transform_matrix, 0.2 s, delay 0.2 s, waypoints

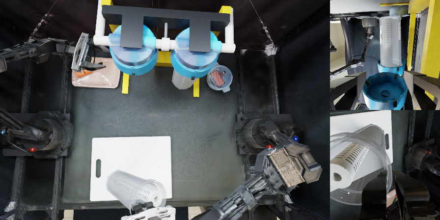R -215 66 278, 6 54 -84, 3 84 54, 7. L 291 196 182, -22 -98 0, 98 -22 1, 60. Camera -7 0 856, 14 -5 -99, -1 -100 5
right matrix: -0.998 0.031 0.061 -0.215 0.059 0.839 0.540 0.066 -0.034 0.543 -0.839 0.278; gripper: 0.007
left matrix: 0.013 0.975 -0.221 0.291 -0.006 -0.221 -0.975 0.196 -1.000 0.014 0.003 0.182; gripper: 0.060

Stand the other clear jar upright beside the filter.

right matrix: -0.998 0.054 0.041 -0.175 0.067 0.828 0.557 0.016 -0.004 0.558 -0.830 0.318; gripper: 0.001
left matrix: 0.016 0.976 -0.219 0.291 -0.005 -0.219 -0.976 0.196 -1.000 0.016 0.002 0.182; gripper: 0.061
